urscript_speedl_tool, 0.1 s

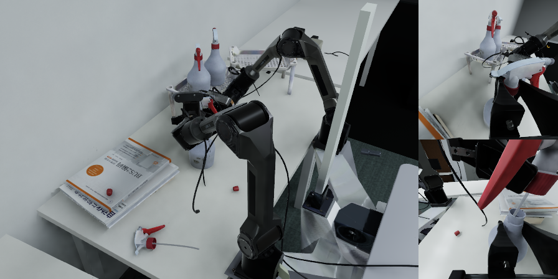R -23 713 945, -54 28 -79, -83 0 56, 35. L -30 632 940, 11 31 95, 99 -8 -8, 31. Camera 834, 0 62 79, 100 0 0

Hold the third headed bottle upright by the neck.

speedl(in_tool([0.000, 0.000, 0.000, 0.00, 0.00, 0.00]), a=5) # right
rq_move(255) # right
speedl(in_tool([-0.035, -0.012, 0.007, -0.04, 0.21, -0.13]), a=5) # left
rq_move(183) # left
